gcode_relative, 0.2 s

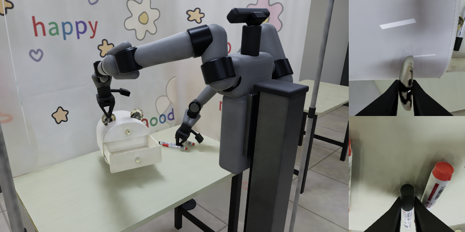R 479 -119 16, 32 20 -93, -52 85 1, 15. L 530 253 257, -2 -8 -100, -95 31 -1, 16. Camera -587 808 694, 72 -61 -34, -64 -76 0

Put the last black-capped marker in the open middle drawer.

T1 G91 G1 X0.0 Y-0.9 Z4.9 A-0.1 B0.0 C-0.2 S5.4
T2 G91 G1 X0.0 Y0.0 Z0.0 A0.0 B0.0 C0.0 S3.7
